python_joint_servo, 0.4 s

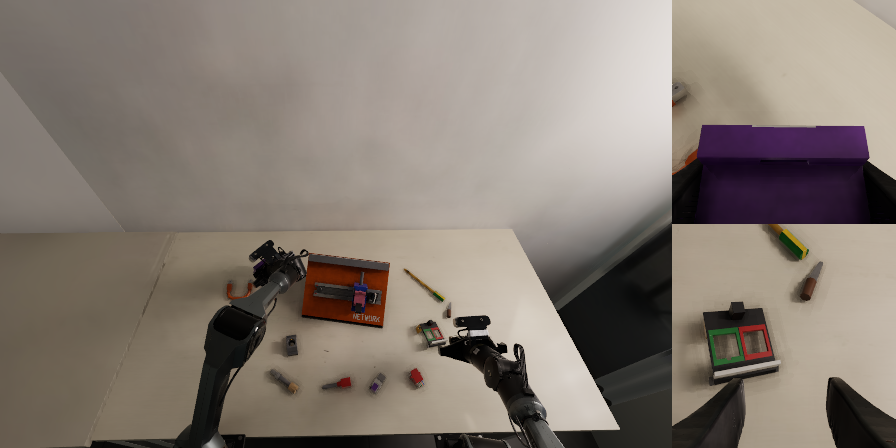R joints -6 61 -23 6 20 -17, 250 -330 122, 60 -5 -80, 2 -100 8, 48. L joints -22 131 -95 51 55 -100, 511 246 77, 47 53 -71, 75 -66 1, 72. Camera -52 34 926, 67 -2 -74, -1 -100 2
right.servo_j([-0.097, 1.064, -0.404, 0.110, 0.357, -0.289])
right.gripper.move(0.048)
left.servo_j([-0.386, 2.287, -1.649, 0.895, 0.961, -1.752])
left.gripper.move(0.072)

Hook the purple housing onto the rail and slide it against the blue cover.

right.servo_j([-0.091, 0.954, -0.347, -0.245, -0.120, -0.514])
right.gripper.move(0.041)
left.servo_j([-0.417, 2.024, -1.597, 0.480, 1.055, -1.407])
left.gripper.move(0.031)
